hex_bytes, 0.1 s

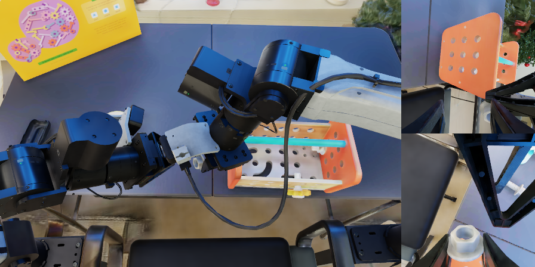R 11 482 206, -37 93 -10, -41 -7 91, 32. L -45 491 216, 75 55 37, 56 -83 9, 46. Camera 670, 1 88 48, 100 -1 0

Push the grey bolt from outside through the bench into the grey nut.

75C75C77D7D574E6D6C8C89D7AB88898E78F8B4892
